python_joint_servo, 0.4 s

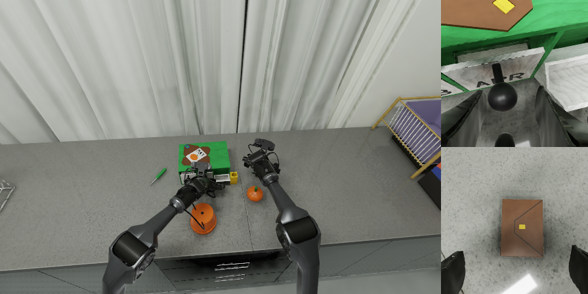R joints 13 115 -107 -24 62 54, 504 -243 92, 49 -27 -83, -49 -87 -1, 84. L joints -38 119 -99 23 39 -42, 470 -2 45, 62 -17 -76, -24 -97 1, 39. Camera -50 -27 854, 66 -4 -75, -7 -100 0
right.servo_j([0.223, 2.011, -1.862, -0.422, 1.084, 0.936])
right.gripper.move(0.084)
left.servo_j([-0.670, 2.079, -1.724, 0.400, 0.672, -0.735])
left.gripper.move(0.039)

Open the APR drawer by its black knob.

right.servo_j([0.191, 2.063, -1.905, -0.377, 1.097, 0.907])
right.gripper.move(0.086)
left.servo_j([-0.670, 2.035, -1.720, 0.443, 0.679, -0.744])
left.gripper.move(0.038)
